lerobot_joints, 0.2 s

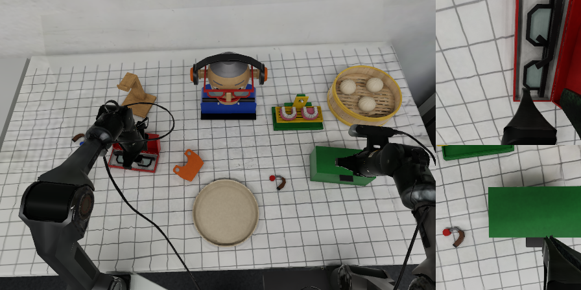R joints -11 75 -49 2 50 -4, 275 -347 139, 31 -4 -95, -14 -99 0, 0. L joints -8 110 -78 1 61 -87, 369 248 62, 0 0 -100, 98 -21 0, 39. Camera 4 3 857, 44 1 -90, -3 -100 -3
{"right_j1.pos": -10.7, "right_j2.pos": 74.6, "right_j3.pos": -48.9, "right_j4.pos": 2.2, "right_j5.pos": 50.3, "right_j6.pos": -4.0, "right_grip.pos": 0, "left_j1.pos": -8.0, "left_j2.pos": 109.7, "left_j3.pos": -78.4, "left_j4.pos": 0.9, "left_j5.pos": 61.0, "left_j6.pos": -86.9, "left_grip.pos": 39}

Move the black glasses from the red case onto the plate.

{"right_j1.pos": -10.7, "right_j2.pos": 74.6, "right_j3.pos": -48.9, "right_j4.pos": 2.2, "right_j5.pos": 50.3, "right_j6.pos": -4.0, "right_grip.pos": 0, "left_j1.pos": -7.4, "left_j2.pos": 110.3, "left_j3.pos": -78.1, "left_j4.pos": 0.8, "left_j5.pos": 60.6, "left_j6.pos": -87.5, "left_grip.pos": 39}
